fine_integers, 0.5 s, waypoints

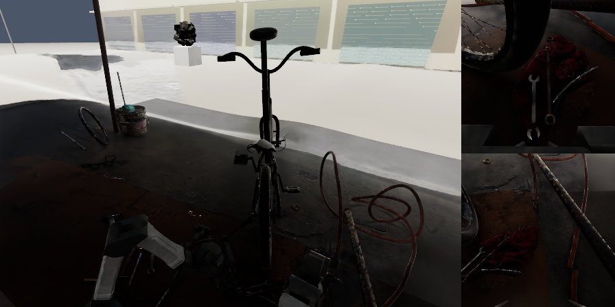R 329 -314 294, 72 -3 -70, -3 -100 1, 73. L 367 -11 99, 61 -57 -55, -68 -74 1, 30. Camera -185 -366 1010, 75 49 -45, 55 -84 0
32880,-31442,29380,28709,-429,12137,7328,36706,-1103,9902,23284,-9027,12464,2979

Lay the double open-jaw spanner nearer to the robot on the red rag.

32868,-31432,29353,28727,-438,12109,7328,36534,-794,11096,23123,-8987,12701,2914
